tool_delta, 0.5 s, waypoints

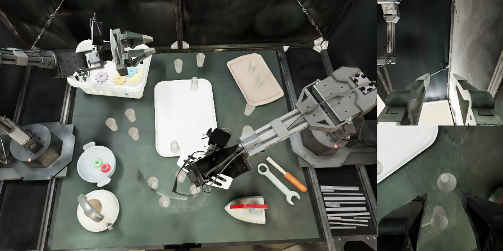R 59 749 186, 14 96 26, 89 -1 -45, 52. L -112 582 522, 97 -17 17, -18 -1 98, 46. Camera 842, 0 91 41, 100 0 0

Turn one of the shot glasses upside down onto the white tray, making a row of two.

R500504494500501501499 L507500500500500500499
